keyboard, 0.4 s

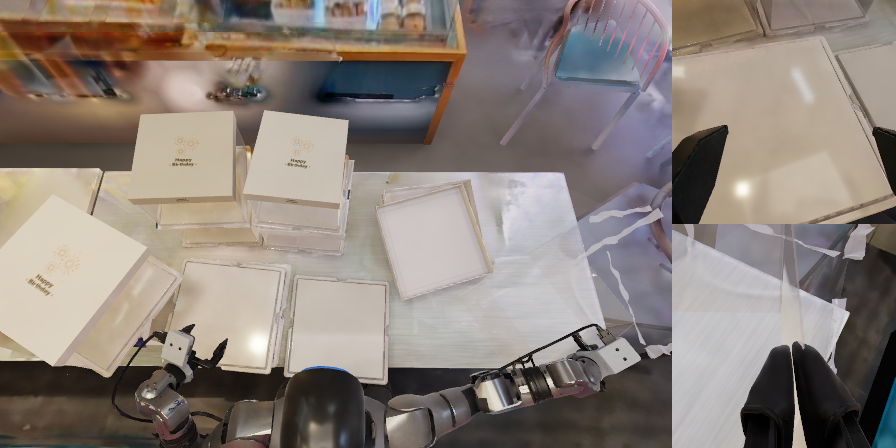R 585 890 81, 68 60 42, 50 2 -86, 2. L -283 865 107, 34 56 75, 93 -7 -37, 82. Camera 1056, 0 92 40, 100 0 0

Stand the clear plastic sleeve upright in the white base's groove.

R> d7 r30 s7 x2
